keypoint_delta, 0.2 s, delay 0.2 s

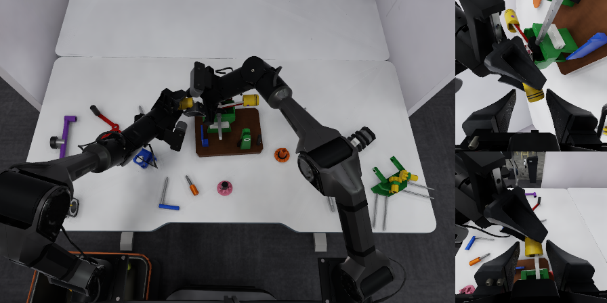R -95 697 433, -78 63 1, -1 -3 100, 51. L -117 692 430, 50 37 78, -27 92 -27, 57. Camera 849, 1 92 39, 100 -2 0

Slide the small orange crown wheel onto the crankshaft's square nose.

R507494500500499495499499504 L495497494500504498502496500
